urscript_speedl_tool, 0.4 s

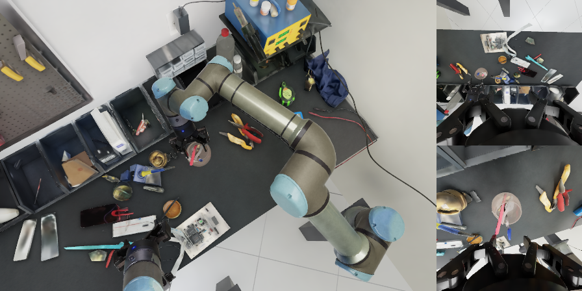R -83 1153 311, 29 84 -46, 94 -17 29, 69. L -204 873 14, -24 87 42, -84 2 -54, 87. Camera 1305, 0 96 28, 100 0 0

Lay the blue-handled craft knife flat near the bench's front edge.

speedl(in_tool([-0.001, -0.003, 0.049, 0.00, -0.01, 0.01]), a=5) # right
rq_move(162) # right
speedl(in_tool([0.000, 0.000, 0.000, 0.00, 0.00, 0.00]), a=5) # left
rq_move(2) # left
